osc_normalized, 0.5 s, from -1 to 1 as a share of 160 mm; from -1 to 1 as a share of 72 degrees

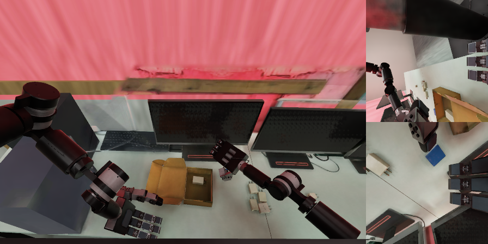R 484 -221 76, 5 -49 -87, -100 -2 -5, 61, tips -113 -60 135, -120 -126 136, -96 -146 136, -73 -166 128. L 247 99 156, -12 -99 1, -54 6 -84, 114, tips -111 42 144, -161 175 129, -136 197 129, -109 215 122. Base. Camera 43 -1 882, 69 1 -73, 0 -100 0

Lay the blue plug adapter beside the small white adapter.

[0.033, 0.051, -0.007, -0.011, -0.004, -0.002, -0.04, 0.000, 0.000, 0.000, 0.000, 0.000, 0.000, 0.000, 0.000, 0.000, 0.004, 0.006, 0.000, 0.000, 0.000, 0.000, 0.000, 0.000, 0.000, -1.00, 0.000, 0.000, 0.000, 0.000, 0.000, 0.000, 0.000, 0.000, 0.000, 0.000, 0.000, 0.000, 0.000, 0.000, 0.003]
